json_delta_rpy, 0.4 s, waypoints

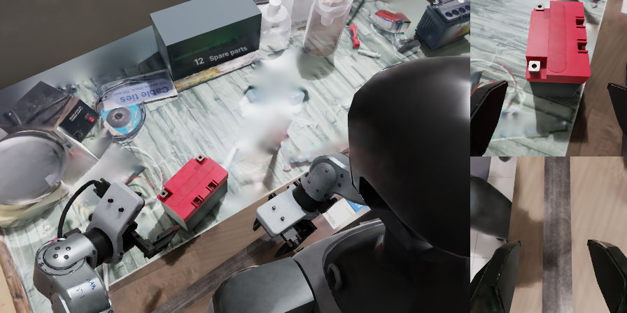R 129 77 40, -25 58 -77, 93 37 -2, 52. L 194 252 111, 47 -67 -58, -81 -59 2, 82. Camera -35 175 701, 45 -11 -89, -23 -97 0

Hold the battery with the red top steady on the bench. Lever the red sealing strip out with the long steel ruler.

{"right": {"position": {"x": 4.5, "y": -1.6, "z": -10.7}, "rotation": {"roll": -0.4, "pitch": -0.3, "yaw": -0.8}, "grip": 0.63}, "left": {"position": {"x": 6.0, "y": -8.5, "z": -8.3}, "rotation": {"roll": 0.2, "pitch": 0.2, "yaw": 0.1}}}
